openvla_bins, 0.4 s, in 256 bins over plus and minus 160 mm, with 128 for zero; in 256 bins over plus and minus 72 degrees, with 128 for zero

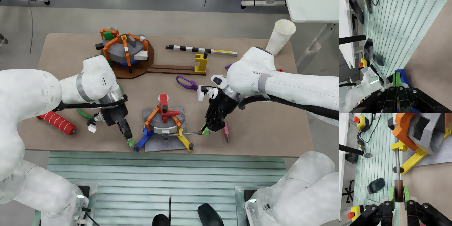R 134 64 1001, -47 75 46, -9 -56 82, 15. L -147 114 1035, 34 88 33, -33 -22 92, 0. Camera 1036, 1 -44 -90

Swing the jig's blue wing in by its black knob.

128 128 128 128 128 128 0 138 136 125 126 129 127 1
